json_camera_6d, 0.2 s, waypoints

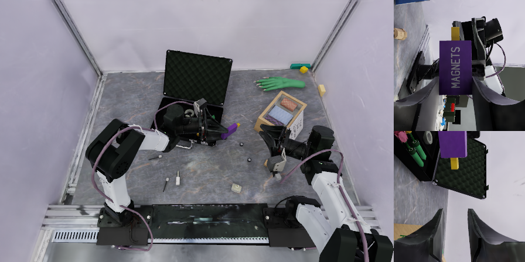R 233 3 761, -88 -29 38, -7 -70 -71, 28. L 97 6 781, 100 -5 4, 1 -53 -85, 38. Camera 859, -3 -49 -87
{"right": {"position": [0.233, 0.003, 0.761], "rotation": [-0.474, 0.652, -0.592, -0.072, -0.698, -0.712], "gripper": 0.028}, "left": {"position": [0.097, 0.006, 0.781], "rotation": [-0.061, -0.845, 0.531, 0.008, -0.533, -0.846], "gripper": 0.038}}

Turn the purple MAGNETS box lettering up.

{"right": {"position": [0.226, 0.009, 0.769], "rotation": [-0.495, 0.429, -0.756, 0.005, -0.868, -0.496], "gripper": 0.028}, "left": {"position": [0.096, 0.027, 0.800], "rotation": [-0.092, -0.921, 0.378, 0.215, -0.389, -0.896], "gripper": 0.000}}
